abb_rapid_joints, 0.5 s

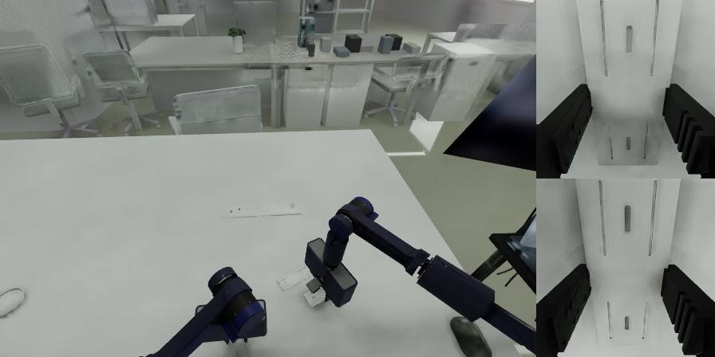R joints -11 83 33 -61 44 91 -75, 603 -148 28, -1 1 -100, 88 47 0, 38. L joints 30 109 -44 -73 -11 108 -57, 481 85 32, 1 0 -100, 10 -100 0, 38. Base. Camera 253 1 742, 76 1 -64, 1 -100 -1
T_ROB_R: MoveAbsJ [-11.3,83.5,33.0,-61.4,43.6,90.5,-75.3], vmax, fine, tool0;
T_ROB_R: g_MoveTo 37.7;
T_ROB_L: MoveAbsJ [29.8,108.7,-43.9,-73.5,-11.0,107.8,-57.1], vmax, fine, tool0;
T_ROB_L: g_MoveTo 37.7;
Set_base [0.0,0.0,0.0];

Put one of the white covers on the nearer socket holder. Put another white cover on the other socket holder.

T_ROB_R: MoveAbsJ [-10.0,86.5,33.6,-56.6,42.7,89.6,-77.0], vmax, fine, tool0;
T_ROB_R: g_MoveTo 25.0;
T_ROB_L: MoveAbsJ [26.7,109.6,-46.3,-69.1,-11.3,106.6,-59.7], vmax, fine, tool0;
T_ROB_L: g_MoveTo 27.4;
